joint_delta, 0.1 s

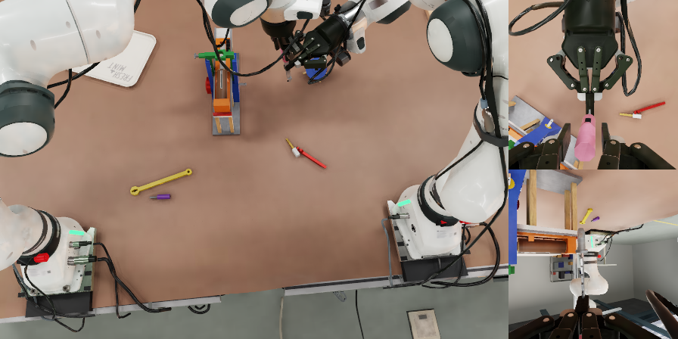R joints 42 21 -30 -125 77 81 32, 367 -161 250, -49 85 -18, -86 -50 0, 3. L joints -53 30 -12 -75 8 115 -6, 359 -142 324, 10 -17 -98, -87 -50 0, 38. Camera -210 -24 1088, 33 -2 -94, -9 -100 -1

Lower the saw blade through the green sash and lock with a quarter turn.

R500500500500500500500497 L498499500500501496498496
